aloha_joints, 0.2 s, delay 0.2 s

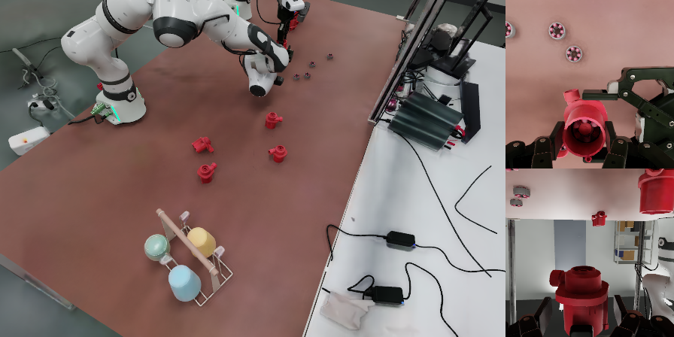R joints 2 53 39 -103 96 123 20, 459 72 177, -12 99 2, -99 -12 -4, 73. L joints -43 22 -5 -104 3 126 -54, 457 73 195, 2 1 -100, 12 -99 -1, 45. Camera 853 -1126 859, -22 56 -80, 89 44 6
[-0.749, 0.384, -0.079, -1.819, 0.045, 2.201, -0.939, 0.53, 0.029, 0.932, 0.675, -1.803, 1.679, 2.155, 0.356, 0.86]

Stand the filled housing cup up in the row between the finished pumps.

[-0.743, 0.382, -0.079, -1.819, 0.045, 2.199, -0.937, 0.06, 0.026, 0.936, 0.673, -1.803, 1.670, 2.153, 0.356, 0.87]
